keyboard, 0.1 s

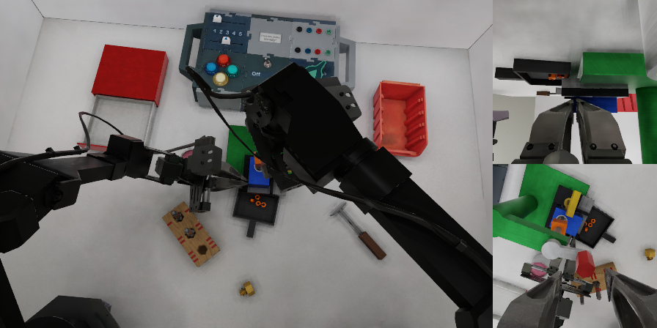R 41 522 175, 0 100 1, 34 1 -94, 40. L 0 719 180, 86 51 -5, 5 1 100, 2. Camera 774, 1 96 29, 100 -1 0

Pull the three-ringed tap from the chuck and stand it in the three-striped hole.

R> f9 L> a7 r2 w3 l1
